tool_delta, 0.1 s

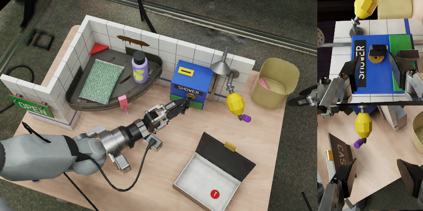R 337 729 365, -54 83 15, 70 35 62, 59. L 66 852 408, 85 -3 53, 4 100 -1, 39. Camera 994, 0 90 43, 100 0 0

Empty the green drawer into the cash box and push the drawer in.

R500500500500500500501 L530478456507487480489
